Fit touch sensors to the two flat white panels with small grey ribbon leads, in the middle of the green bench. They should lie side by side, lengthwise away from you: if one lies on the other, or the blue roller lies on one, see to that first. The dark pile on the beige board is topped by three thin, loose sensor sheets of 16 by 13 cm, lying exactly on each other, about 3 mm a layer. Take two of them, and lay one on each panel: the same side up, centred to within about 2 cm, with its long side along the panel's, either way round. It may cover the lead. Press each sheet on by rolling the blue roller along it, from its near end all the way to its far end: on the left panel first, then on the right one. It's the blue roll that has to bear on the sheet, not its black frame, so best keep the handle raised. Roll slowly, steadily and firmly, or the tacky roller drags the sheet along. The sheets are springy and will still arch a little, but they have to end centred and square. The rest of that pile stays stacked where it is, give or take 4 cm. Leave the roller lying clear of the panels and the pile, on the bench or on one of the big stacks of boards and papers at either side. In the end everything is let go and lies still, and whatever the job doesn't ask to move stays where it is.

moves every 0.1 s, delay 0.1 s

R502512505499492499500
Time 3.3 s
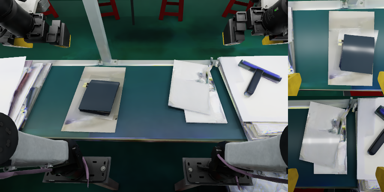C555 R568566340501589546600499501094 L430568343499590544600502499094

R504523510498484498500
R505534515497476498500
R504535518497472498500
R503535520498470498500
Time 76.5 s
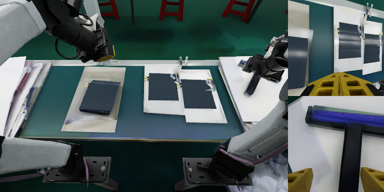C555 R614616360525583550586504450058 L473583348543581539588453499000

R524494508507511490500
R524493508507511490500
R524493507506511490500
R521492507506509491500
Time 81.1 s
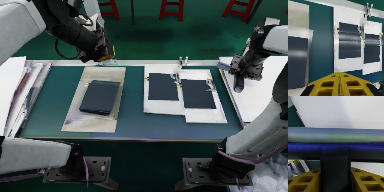C555 R595619359521592533589496454029 L473583348543581539588453499000

R466488483494495502490
R458488482493493503490
R466487485495494502490
R468487483495495502490
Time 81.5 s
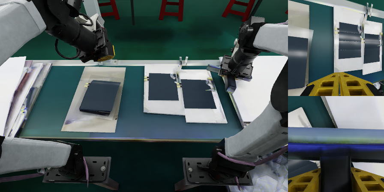C555 R584619357517594529592496461029 L473583348543581539588453499000

R467488482494495502490
R458488480493493503490
R468488483495495502490
R469488482495495503490
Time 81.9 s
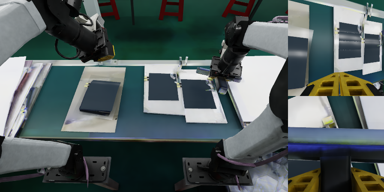C555 R572618354513596524595495468029 L473583348543581539588453499000

R467487482494495503490
R458487480493493503490
R468486484495495503490
R469485485495496503490
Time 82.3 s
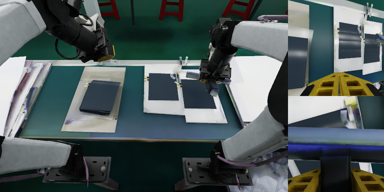C555 R563619350510598518596495474029 L473583348543581539588453499000

R467483486495496504490
R458483485494493504490
R467485488495495504490
R469487486493495504490
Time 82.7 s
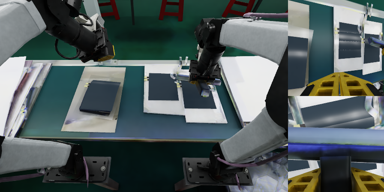C555 R552618347507599514598496481029 L473583348543581539588453499000

R467490484491495504490
R459490482490493504490
R467490484492495504490
R468490483492496504490
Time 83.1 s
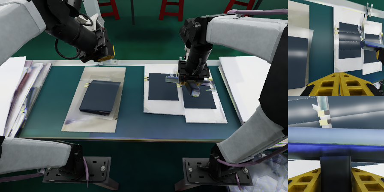C555 R539617345503600508599498489029 L473583348543581539588453499000

R467489483491496504490
R459489481490493504490
R468490483492495504490
R472493482491495503490
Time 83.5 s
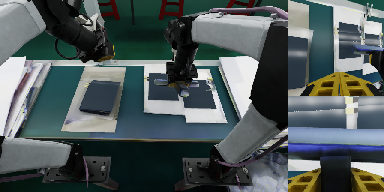C555 R530617342501600503600499494029 L473583348543581539588453499000

R475496482491496503490
R473497484491495503490
R474496484492495503490
R484498487493498502490
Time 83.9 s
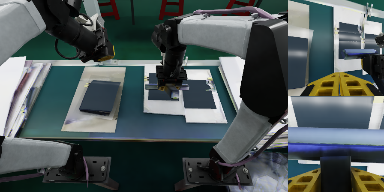C555 R519618339498600497600502501029 L473583348543581539588453499000

R493500489495499502490
R498502491496500501490
R499503491497500501490
R500505491497500500490
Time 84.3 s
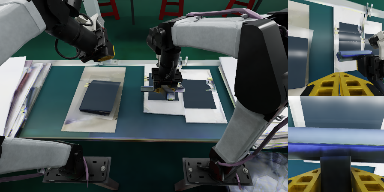C555 R516620338497600495600503502029 L473583348543581539588453499000

R500505491497499500490
R499505491497499500490
R499505491497499501490
R499502491496499501490
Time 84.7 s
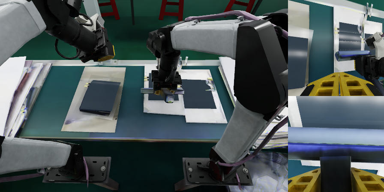C555 R516623338497600495600503501029 L473583348543581539588453499000

R500499492496499501490
R500496492497499500490
R500495492497499500490
R500495491497499500490
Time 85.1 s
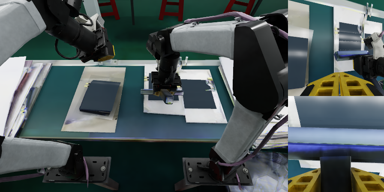C555 R516625338497600495600503501029 L473583348543581539588453499000

R500495491496499500490
R501495491496499500490
R501495493497499500490
R500495496
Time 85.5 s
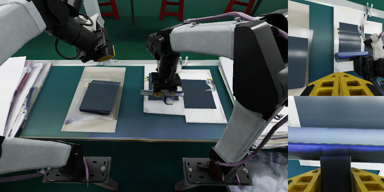C555 R516625336497600492600503501029 L473583348543581539588453499000

R500496499
R499496501
R499496503
R498496503
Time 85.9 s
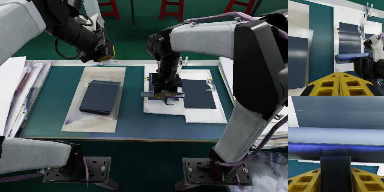C555 R517624335498599490600502501029 L473583348543581539588453499000

R499497502
R500498501
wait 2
R500504499
R500509498
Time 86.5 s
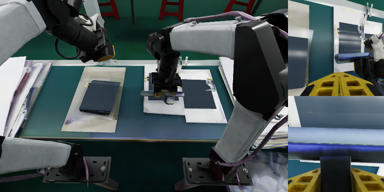C555 R516624336497600491600503502029 L473583348543581539588453499000

R500515496
R501519494
R501524495
R500527499
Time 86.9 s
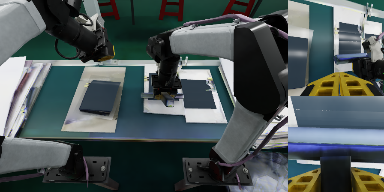C555 R517627334497600491600503502029 L473583348543581539588453499000

R500521500
R502518501
R503517501
R504517501
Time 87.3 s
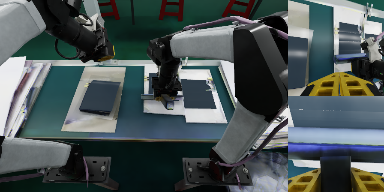C555 R517628334497600493600503502029 L473583348543581539588453499000

R505517502
R504516504
R504516507498500499490
R503516511
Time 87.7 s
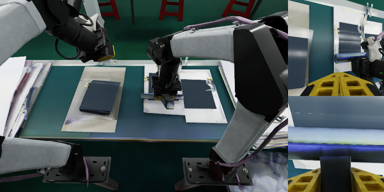C555 R517628335496600494600504503029 L473583348543581539588453499000

R503515516500500499490
R503515520501501498490
R503515522502501498490
R503515524503501498490
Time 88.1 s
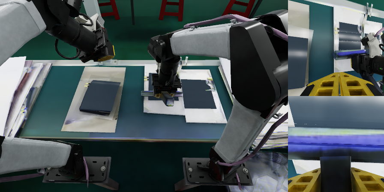C555 R517629339496600496600504503029 L473583348543581539588453499000

R504515525503500498490
R505515526504501498490
R505516527504501498490
R506516527504501498490
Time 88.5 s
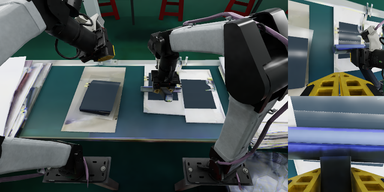C555 R516629345495600499600505503029 L473583348543581539588453499000

R506516527504501497490
R506517527504501497490
R506516527504501497490
R506516527504501498490
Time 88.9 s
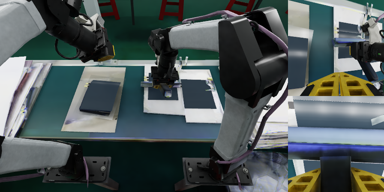C555 R516629352495600504600504504029 L473583348543581539588453499000

R507516527504501498490
R507516527504501498490
R507517527504501497490
R507517527504501497490
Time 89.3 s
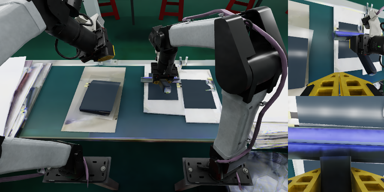C555 R516630359495599509600505504029 L473583348543581539588453499000

R507517527504501497490
R507517528504502497490
R507517526503502498490
R507517525503502498490
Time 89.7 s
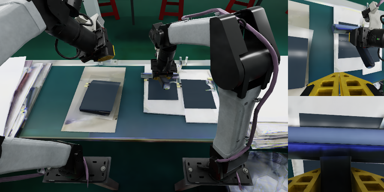C555 R516630366495599514600504505029 L473583348543581539588453499000

R507517520502501498490
R507517515501501497490
R507517510500502497490
R507516506499502497490
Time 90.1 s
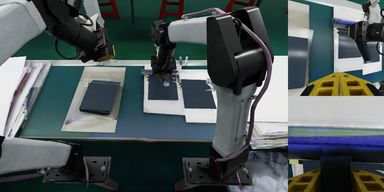C555 R516631371495598518600504505029 L473583348543581539588453499000

R506496504499502498490
R504476504
R510463497498502499490
R517457488498502499490
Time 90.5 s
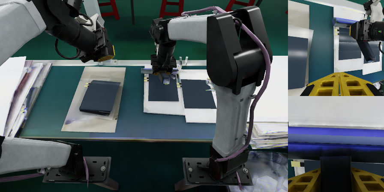C555 R516627371496599517600503505029 L473583348543581539588453499000

R528471474495502499490
R535482466494502499490
R537495464493502499490
R528505471493501499490
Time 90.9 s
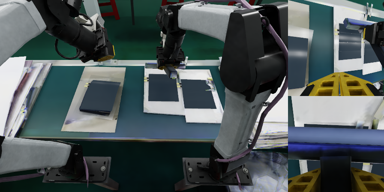C555 R523616365496599515600504503029 L473583348543581539588453499000

R525507473494500499490
R526505473495500500490
R531503468495500500490
R525500477497501500490
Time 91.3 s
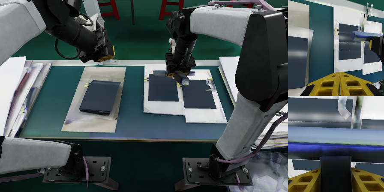C555 R531617355497600508600503503029 L473583348543581539588453499000

R524501476496500500490
R526504473495500500490
R531506465493500500490
R526504472494501500490
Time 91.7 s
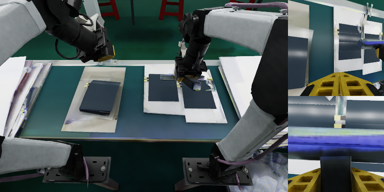C555 R539615347497600505600503502029 L473583348543581539588453499000

R524503472494500500490
R524504471494499501490
R529506463492500501490
R524505470493500500490
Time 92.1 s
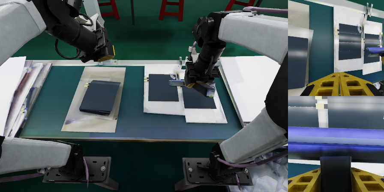C555 R547614339497600501600503502029 L473583348543581539588453499000

R522507471493499500490
R521511472493499500490
R522513470493499500490
R521511472493500500490
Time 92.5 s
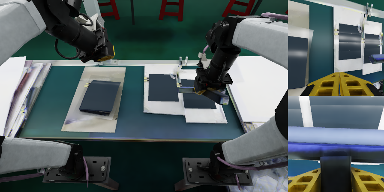C555 R554615331497600497600504501029 L473583348543581539588453499000

R513514481495499500490
R507517487496499500490
R504520491497499500490
R504518496
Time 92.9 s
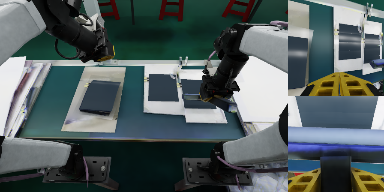C555 R557618325496600493600504502029 L473583348543581539588453499000

R504516499
R504515499
R504516499
R504517498
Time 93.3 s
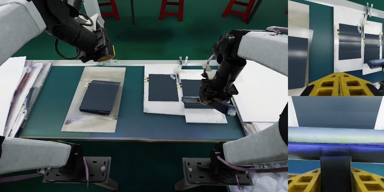C555 R558621325496600493600504503029 L473583348543581539588453499000

R504514498
R504511498
R503509498
R503508498
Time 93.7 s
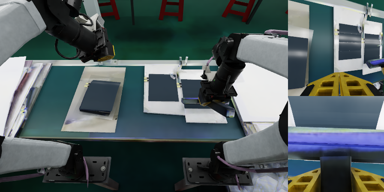C555 R558622325496600494600504503029 L473583348543581539588453499000

R503508497497502500490
R503508496497502500490
R503508497497501500490
R502507497
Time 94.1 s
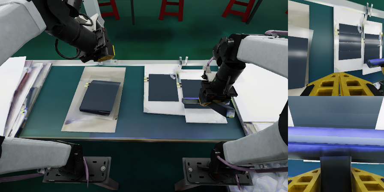C555 R558623325496600494600504502029 L473583348543581539588453499000

R501504499
hold
hold
hold
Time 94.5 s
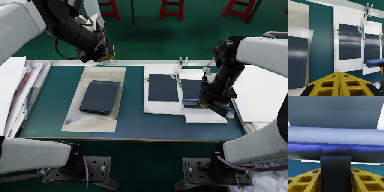C555 R559624324496600492600504501029 L473583348543581539588453499000

hold
hold
hold
hold
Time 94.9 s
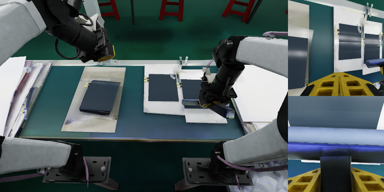C555 R559625324496600492600504502029 L473583348543581539588453499000

hold
hold
hold
hold
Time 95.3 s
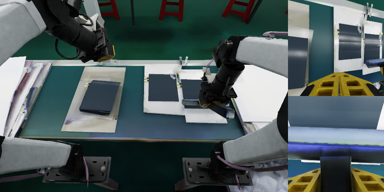C555 R559625324496600492600504502029 L473583348543581539588453499000

hold
hold
hold
hold
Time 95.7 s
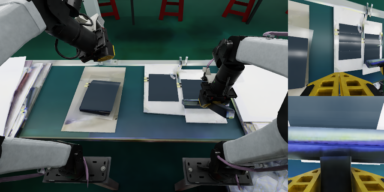C555 R559625324496600492600504502029 L473583348543581539588453499000

hold
hold
hold
hold
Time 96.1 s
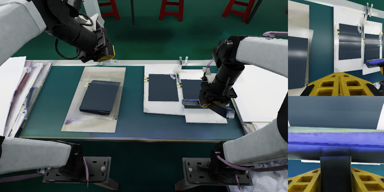C555 R559625324496600492600504502029 L473583348543581539588453499000

hold
hold
hold
hold
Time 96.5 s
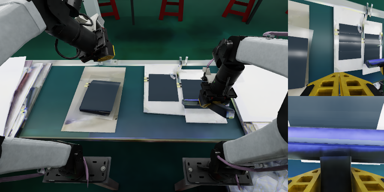C555 R559625324496600492600504502029 L473583348543581539588453499000

hold
hold
hold
hold
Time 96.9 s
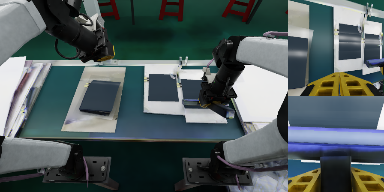C555 R559625324496600492600504502029 L473583348543581539588453499000

hold
hold
hold
hold
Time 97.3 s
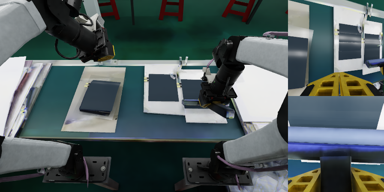C555 R559625324496600492600504502029 L473583348543581539588453499000

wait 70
R501508499
R502516498
R502524498
R501530497
R500523500
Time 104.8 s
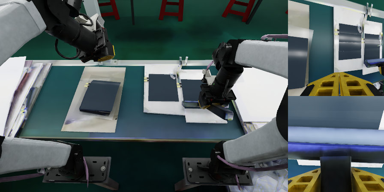C555 R559628323496600491600504501029 L473583348543581539588453499000

R499516501
R499516502
R498516502
R499515503
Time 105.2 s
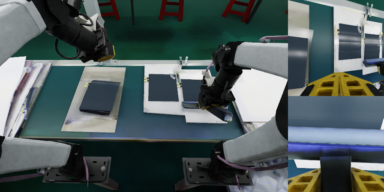C555 R559629324496600492600504501029 L473583348543581539588453499000

R499515503
R499514505499500500490
R499514506
R499513507499500500490
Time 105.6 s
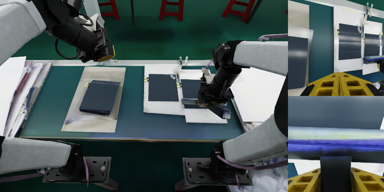C555 R559629328496600496600504501029 L473583348543581539588453499000

R499512509499500500490
R499512511500500500490
R500513513500500500490
R500513516502500500490
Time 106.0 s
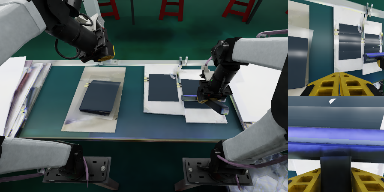C555 R559629333496600498600504501029 L473583348543581539588453499000

R500514518503500500490
R500514519503500500490
R500514520503500500490
R499514520503500499490
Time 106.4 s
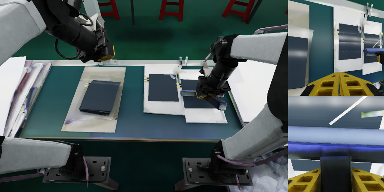C555 R560630339496600503600504501029 L473583348543581539588453499000

R499513519503500499490
R499514517502500500490
R499514516501500500490
R499514516501500500490
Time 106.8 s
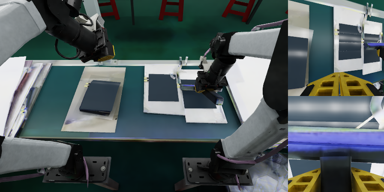C555 R560630347496600509600504501029 L473583348543581539588453499000

R498514516501500500490
R498514516501500500490
R498514516501500500490
R498514516502500500490
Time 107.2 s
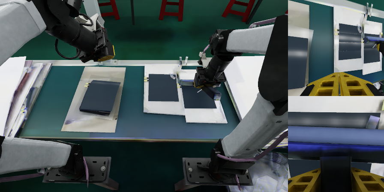C555 R561631354496599513600504502029 L473583348543581539588453499000

R498514515502500499490
R498514514
R497514513500500500490
R497514508
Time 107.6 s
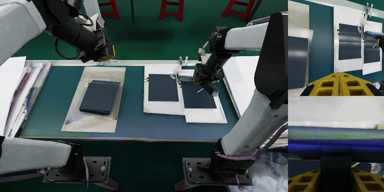C555 R561631360496598518600503502029 L473583348543581539588453499000

R497512504499500500490
R496510500
R496510497
R496495496
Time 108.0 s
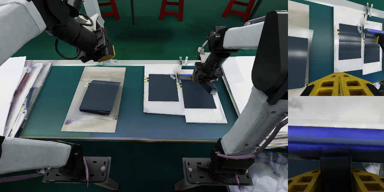C555 R561632363496598520600503502029 L473583348543581539588453499000

R497480497
R497474497
R497463501
R497456500
